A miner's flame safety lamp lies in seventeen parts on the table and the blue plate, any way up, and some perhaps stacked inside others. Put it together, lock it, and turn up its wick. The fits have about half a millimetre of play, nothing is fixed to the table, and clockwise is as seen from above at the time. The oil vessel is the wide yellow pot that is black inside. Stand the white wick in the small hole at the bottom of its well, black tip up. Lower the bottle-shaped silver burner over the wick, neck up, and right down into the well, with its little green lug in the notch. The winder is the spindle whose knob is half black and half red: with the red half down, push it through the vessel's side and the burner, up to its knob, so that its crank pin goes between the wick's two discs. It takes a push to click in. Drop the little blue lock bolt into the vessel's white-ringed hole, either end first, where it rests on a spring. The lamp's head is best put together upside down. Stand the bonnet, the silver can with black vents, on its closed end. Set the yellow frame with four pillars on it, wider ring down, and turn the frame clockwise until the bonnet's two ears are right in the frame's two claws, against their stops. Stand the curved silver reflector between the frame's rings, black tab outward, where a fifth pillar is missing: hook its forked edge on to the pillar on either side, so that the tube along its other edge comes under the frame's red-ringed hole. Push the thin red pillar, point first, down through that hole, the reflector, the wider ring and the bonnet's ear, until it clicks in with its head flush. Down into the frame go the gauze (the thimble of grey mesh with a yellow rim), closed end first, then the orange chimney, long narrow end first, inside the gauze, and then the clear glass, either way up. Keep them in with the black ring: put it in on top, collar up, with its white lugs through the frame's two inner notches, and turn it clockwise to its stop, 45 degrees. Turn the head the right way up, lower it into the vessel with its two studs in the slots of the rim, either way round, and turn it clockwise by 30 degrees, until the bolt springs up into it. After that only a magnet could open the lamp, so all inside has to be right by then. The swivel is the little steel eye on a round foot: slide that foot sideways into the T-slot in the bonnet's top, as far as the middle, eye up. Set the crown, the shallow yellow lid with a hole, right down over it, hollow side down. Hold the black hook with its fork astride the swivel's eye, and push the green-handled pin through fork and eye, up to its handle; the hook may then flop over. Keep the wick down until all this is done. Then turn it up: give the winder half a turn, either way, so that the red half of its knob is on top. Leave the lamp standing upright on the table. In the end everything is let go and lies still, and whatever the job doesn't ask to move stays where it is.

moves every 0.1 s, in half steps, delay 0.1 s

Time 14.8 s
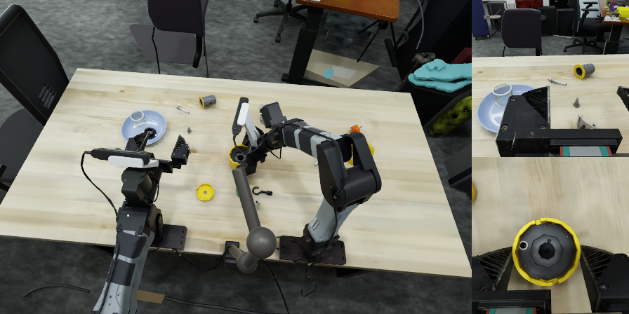C561 R510704365441580511519500598084 L450668364511502599599501489093

R490496501501494512490
R492500501501496512490
R492506499499496510490
R496506496499496508490
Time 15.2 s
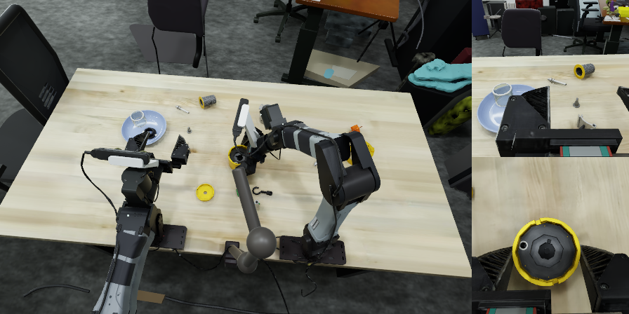C561 R509705365439578512518499598084 L450668364511502599599501489093

R498506496496496506490
R500504496496496504490
R500504496496496504490
R500504496496496504490
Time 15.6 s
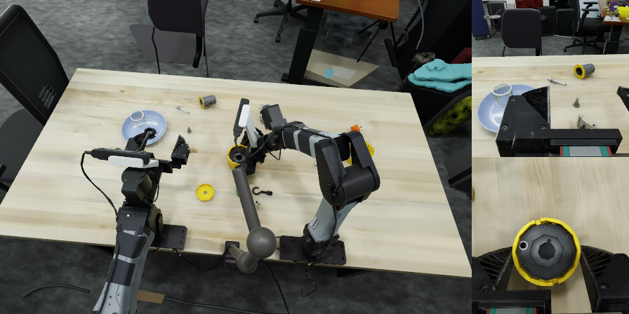C561 R508705365438577512518499598084 L450668364511502599599501489093

R500504496496496504490
R498504496
R498504496
R498504496
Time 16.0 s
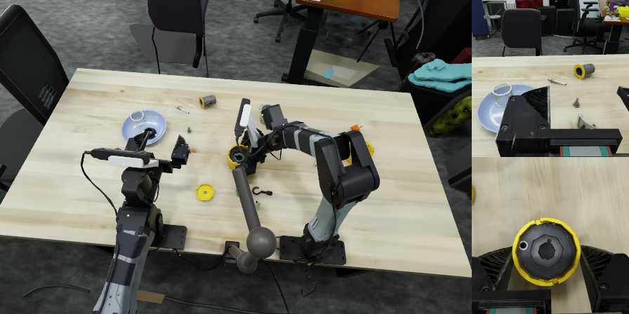C561 R508705365437577511518500598084 L450668364511502599599501489093

R498504496
R498504498498500500514
R498504496498500500510
R498504498498500500509
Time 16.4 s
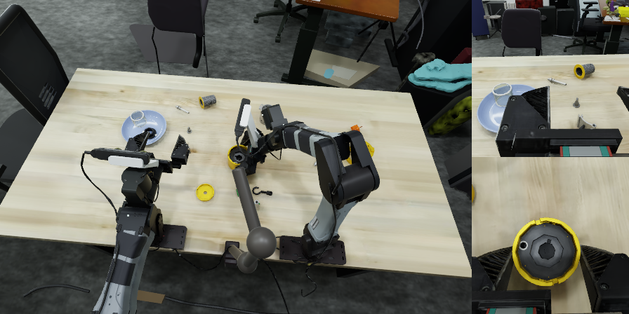C561 R508706365437577511517500598088 L450668364511502599599501489093

R498494500
R498490500
R498490500
R498490500
R500490502
R500490502
R498490502
R498492502
R500492502
R500492502
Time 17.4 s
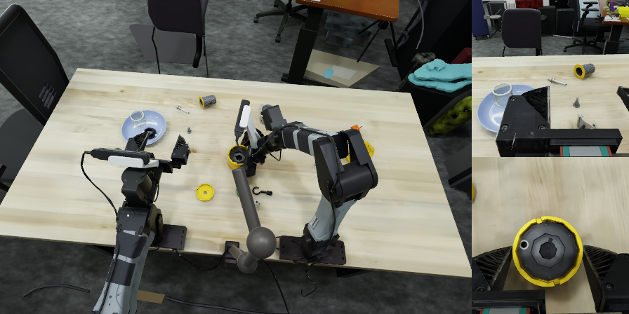C561 R508707365437577510517501599092 L450668364511502599599501489093

R500496502
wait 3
R495476512508500503500 L500514502496500500500
R490450525516500505500 L500528504492500501500
R496438524516500505500 L503532514488494499460
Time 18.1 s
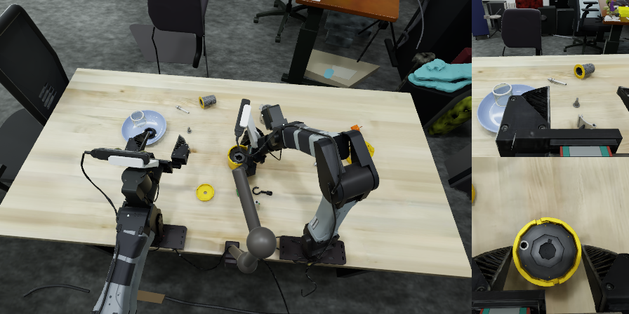C561 R508705365436576511517500599092 L450669364511503599599501489093

R502436524512500505500 L506532524486486497460
R511426515510500503500 L504514532490480495460
R519414511508500501500 L491500535491472493470
R519416515510500501500 L480492528496472494482
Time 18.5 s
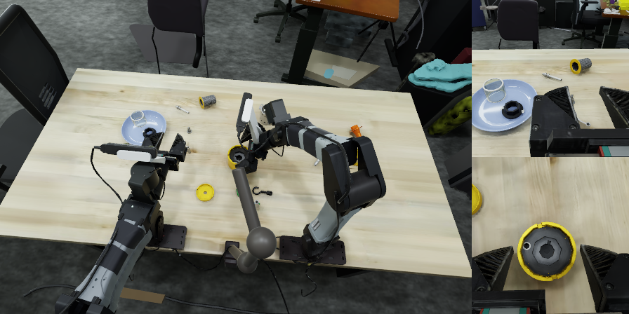C561 R509697365436576512517498599092 L454672368510508599600499490037

R511422513506500502500 L480490532495470492500
R510436501496500498500 L487480539497470492500
R506458504 L496488548493466490500
R501470516 L496494550493464488500
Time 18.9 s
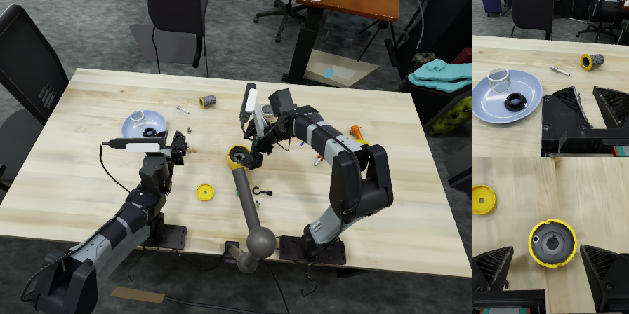C561 R511687363437577510517502599092 L454675373499514599600497502026

R501482518 L494498559491458487500
R503486516 L495504565489454485500
R503486516 L499504572491450483500
R503486516 L501504574491448483500
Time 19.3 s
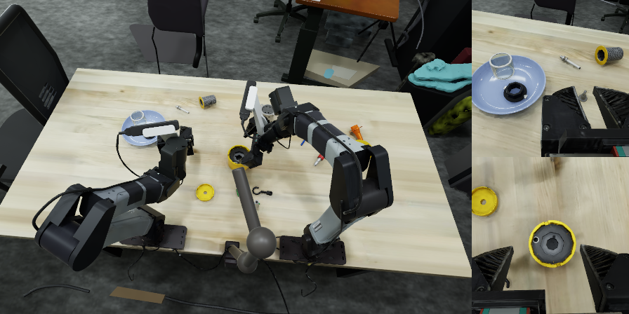C561 R511685363436577510517501599092 L455682382482527595598497519026

R501488512 L504506576491446481500
R501494508 L506504578493446480500
R500498504 L500502578498444478500
L492502579500444478500
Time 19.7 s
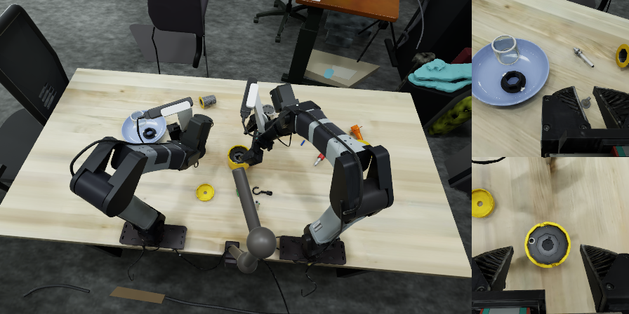C561 R511683365436576512517499599092 L457688394461542582590500543026

L492504579503446480500
L498504580503448480500
L506510576501452480500
L513514573502456478500
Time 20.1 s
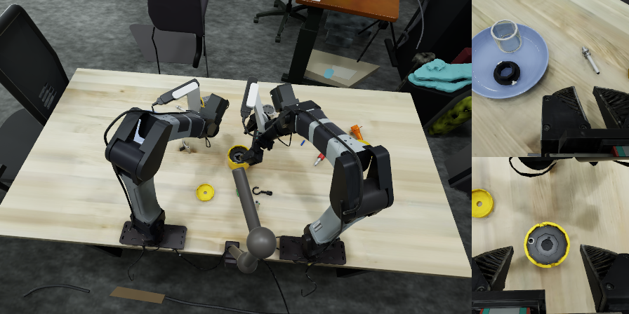C561 R511683365436576512517499599092 L458693404445553565577502563026

L513512571505458480500
L511514565505462482500
L508510550507472485500
L505510542507476487500
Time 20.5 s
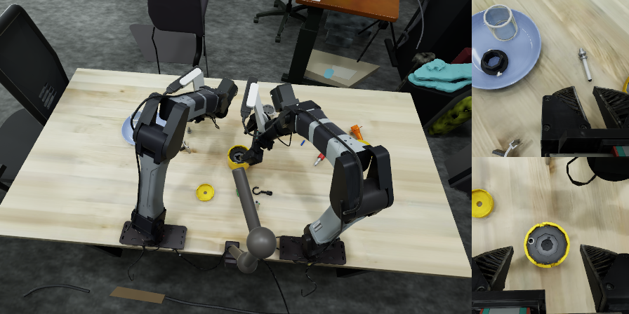C561 R511683365436576512517499599092 L460697414438560550564502577026

L503510536501480490500
L503512538501480492500
L502510530502486494500
L500512524504490498500
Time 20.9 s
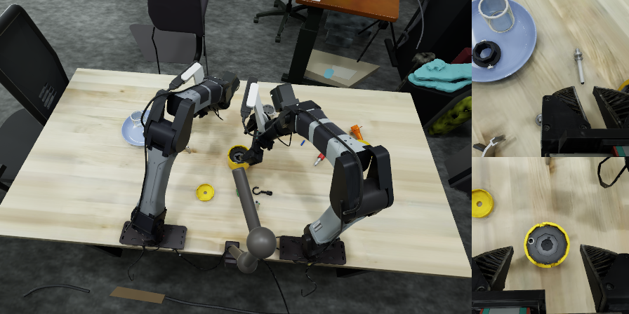C561 R511683365436576512517499599092 L460698418436564543556501583026

L495512518504494500500
L491516517502494502500
L489518517
L489518519
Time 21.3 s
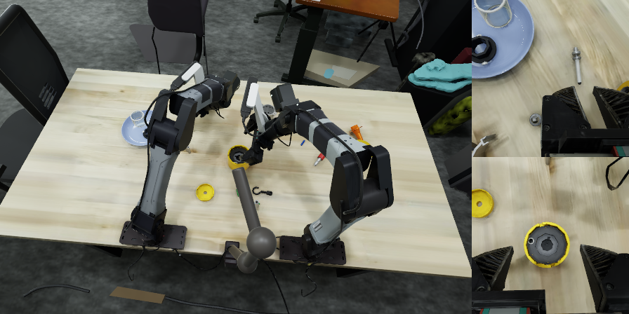C561 R511683365436576512517499599092 L460701419436564541554500584026

L491514517
L495506514
L497502514
L497502514
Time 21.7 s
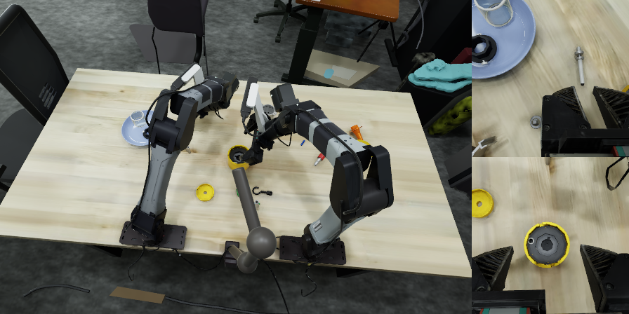C561 R511683365436576512517499599092 L460702419435565540553501585026

L497502514
L497502514
L497500512
L497498508
L496496504
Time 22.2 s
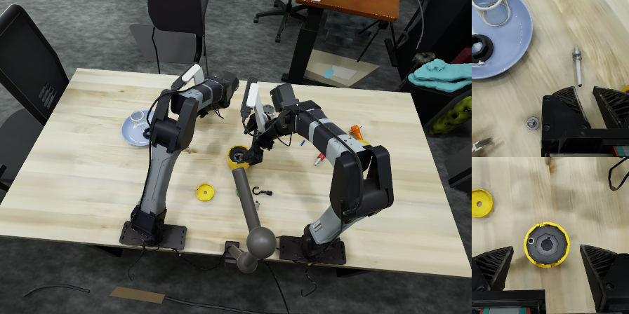C561 R511683365436576512517499599092 L460703421435564540553500585026

L498496502
L498496502
hold
hold
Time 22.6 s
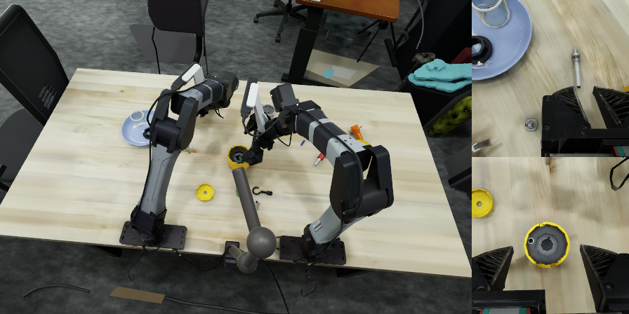C561 R511683365436576512517499599092 L459703421435564541553500585026

hold
hold
hold
L494520502500496500500
L490534505502492500500
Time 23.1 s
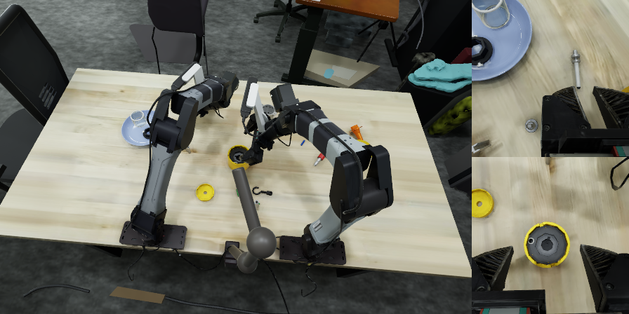C561 R511683365436576512517499599092 L459703421434563541552500585026

L488538505500492500500
L488536501
L490524501500498500500
L492520497498498502500
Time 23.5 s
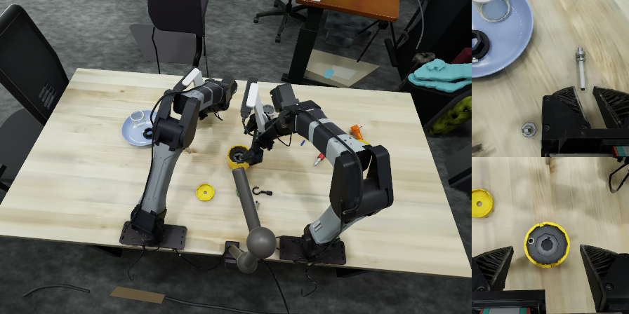C561 R511683365436576512517499599092 L458709422433563539549500587026

L489524489492500503500
L491528487492500503500
L491524493
L492524497496500500500
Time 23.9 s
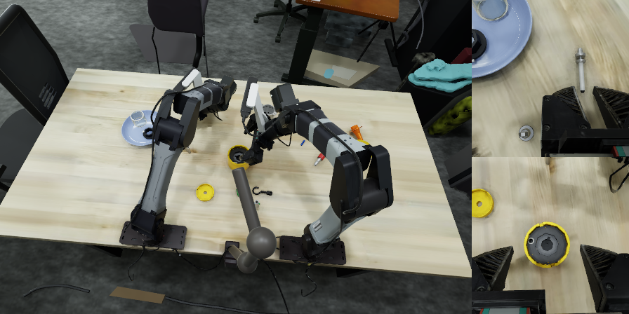C561 R511683365436576512517499599092 L457710423432563538549499587026

L492526501498500500500
L492522499
L493518492
L495516488494502502500
